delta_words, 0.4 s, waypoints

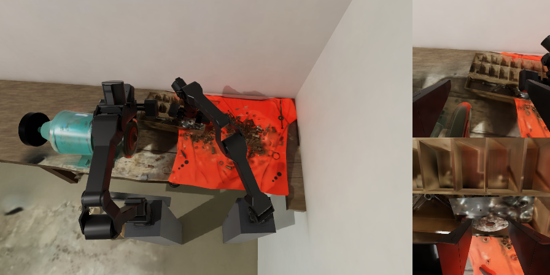R -70 853 550, -8 99 11, 98 10 -19, 39. L -252 633 484, -1 62 78, 100 1 0, 86. Camera 924, 1 88 48, 100 -1 0

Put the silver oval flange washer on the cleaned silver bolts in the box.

R left 2 down 9 away 1 tipaway 0 close 4 L right 0 tipaway 0
